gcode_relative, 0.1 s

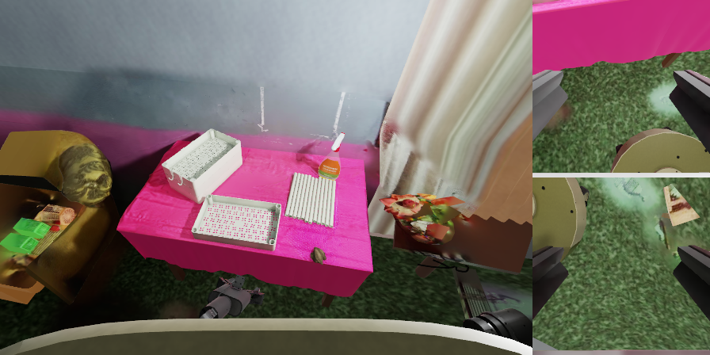R 241 -413 73, 0 0 -100, 54 -84 0, 78. L 453 72 99, 54 -20 -82, -35 -94 0, 78. Base. Camera 118 1 977, 69 0 -72, 0 -100 0

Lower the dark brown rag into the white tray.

M100 (base) 4.6 2.1 0.2
